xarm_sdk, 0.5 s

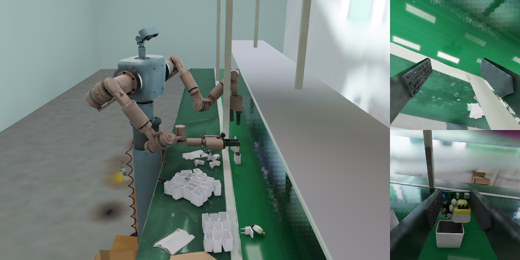R 538 72 125, 92 39 -3, 39 -92 9, 44. L 440 422 130, 6 0 -100, 66 -75 4, 82. Camera 942 -1739 873, -32 88 -34, 94 34 0
right.set_servo_cartesian([537.8, 72.1, 125.2, 108.7, -84.6, 94.3])
right.set_gripper_position(451)
left.set_servo_cartesian([440.1, 422.4, 130.2, 177.8, -2.8, 41.8])
left.set_gripper_position(847)

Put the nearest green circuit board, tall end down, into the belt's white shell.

right.set_servo_cartesian([543.0, 72.9, 120.8, 86.2, -86.7, 118.3])
right.set_gripper_position(390)
